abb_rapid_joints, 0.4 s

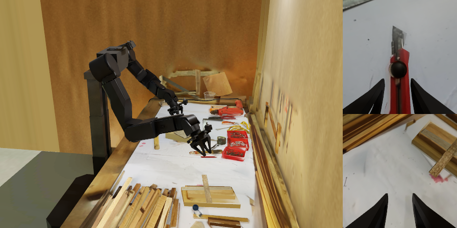R joints -28 9 -12 -78 7 -26 66, 544 -421 106, 53 -45 -72, -64 -76 0, 37. L joints 20 -50 -57 112 49 32 -50, 360 225 25, 45 -17 -88, -35 -94 1, 38. Camera 539 -1823 807, -11 93 -34, 99 12 0
T_ROB_R: MoveAbsJ [-28.2,8.9,-11.8,-78.4,6.8,-25.6,66.2], vmax, fine, tool0;
T_ROB_R: g_MoveTo 36.6;
T_ROB_L: MoveAbsJ [19.8,-50.1,-56.9,112.4,49.4,31.8,-50.4], vmax, fine, tool0;
T_ROB_L: g_MoveTo 38.5;

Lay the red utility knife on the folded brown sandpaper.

T_ROB_R: g_MoveTo 37.9;
T_ROB_L: MoveAbsJ [20.3,-50.3,-56.6,113.7,49.2,32.5,-51.7], vmax, fine, tool0;
T_ROB_L: g_MoveTo 0.0;
